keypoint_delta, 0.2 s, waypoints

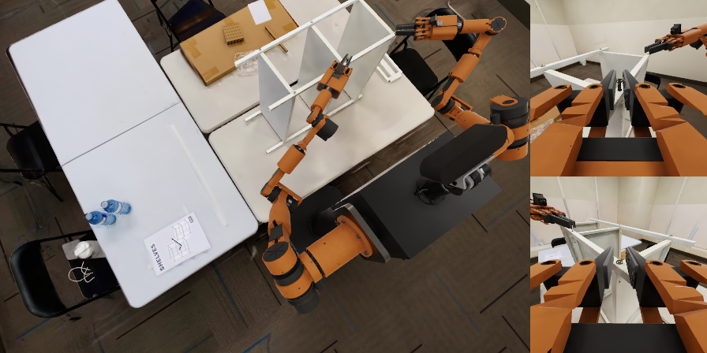R 532 864 821, -97 22 14, 14 -3 99, 17. L 311 857 680, 49 22 85, 87 0 -50, 10. Camera 1400, 0 97 25, 100 0 0

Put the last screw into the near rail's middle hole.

R500500500499500495501500504 L500502500495502503505501497
